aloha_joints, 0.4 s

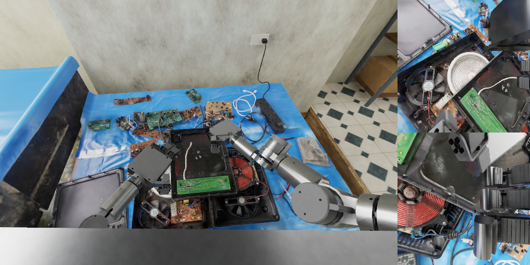R joints -60 119 -78 31 102 -15 33, 561 -70 144, -11 9 -99, -99 -2 11, 0, tips -61 -84 119, -59 -90 114, -32 -96 99, -6 -90 64. L joints -65 -88 -71 108 -55 -8 -103, 374 136 233, -6 1 -100, 100 -2 -6, 127, tips -62 48 147, -94 192 126, -73 218 120, -11 105 32. Torso joints 130. Base. Camera 59 0 874, 62 1 -78, 1 -100 -1
[-1.140, -1.543, -1.244, 1.885, -0.965, -0.147, -1.804, 0.99, -0.062, 0.048, 0.147, -0.094, 0.192, 0.126, -0.073, 0.218, 0.120, -0.011, 0.105, 0.032, -1.040, 2.081, -1.355, 0.535, 1.775, -0.264, 0.579, 0.00, -0.061, -0.084, 0.119, -0.059, -0.090, 0.114, -0.032, -0.096, 0.099, -0.006, -0.090, 0.064, 0.130, 0.000, 0.000, 0.000]

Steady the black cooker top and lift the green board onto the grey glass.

[-1.171, -1.585, -1.197, 1.813, -0.941, -0.099, -1.790, 0.72, -0.060, 0.065, 0.140, -0.078, 0.163, 0.130, -0.056, 0.189, 0.129, -0.011, 0.105, 0.032, -1.036, 2.081, -1.347, 0.525, 1.787, -0.266, 0.562, 0.00, -0.061, -0.084, 0.119, -0.059, -0.090, 0.114, -0.032, -0.095, 0.099, -0.006, -0.090, 0.064, 0.127, 0.000, 0.000, 0.001]
